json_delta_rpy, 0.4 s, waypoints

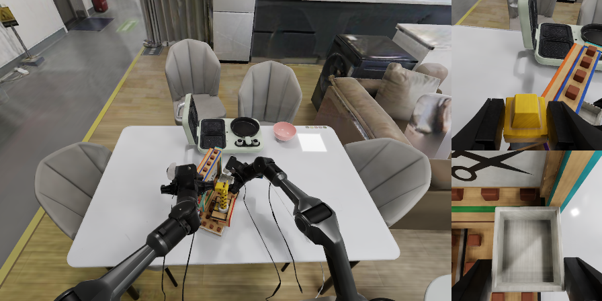R 488 23 82, 23 52 -82, 92 -40 0, 52. L 367 176 286, 89 11 -44, 12 -99 -1, 31. Camera -74 79 875, 69 -4 -73, -3 -100 2

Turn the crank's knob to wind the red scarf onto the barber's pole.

{"right": {"position": {"x": -10.3, "y": -6.9, "z": -27.1}, "rotation": {"roll": -2.6, "pitch": 3.5, "yaw": 0.9}, "grip": 0.45}, "left": {"position": {"x": 2.9, "y": -4.0, "z": -0.9}, "rotation": {"roll": -0.6, "pitch": 0.1, "yaw": -0.2}, "grip": 0.20}}
